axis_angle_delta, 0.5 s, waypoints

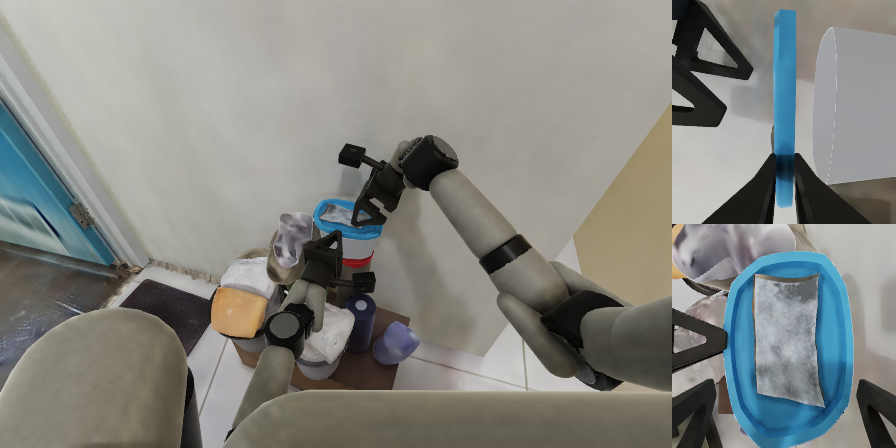R 577 3 647, 17 48 -86, 94 -34 -1, 89. L 534 58 602, 94 -35 0, 0 0 -100, 11. Base. Camera 65 62 1122, 70 0 -72, 0 -100 1

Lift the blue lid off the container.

right position: 0.1 0.4 0.2; rotation: -0.63 -0.23 0.74 0.6; gripper: 9.0
left position: 0.0 -0.1 0.1; rotation: 0.67 -0.70 -0.24 0.1; gripper: 0.0
base: 0.0 0.0 0.0
